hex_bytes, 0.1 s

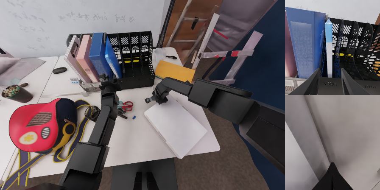R 120 633 313, 0 100 3, -38 -3 92, 0. L -177 432 374, -13 6 99, 98 -14 14, 37. Base. Camera 673, 1 87 50, 100 -1 0

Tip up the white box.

7D27B080B8027F3823FFF7F48187C87EE79F7D8921800800800
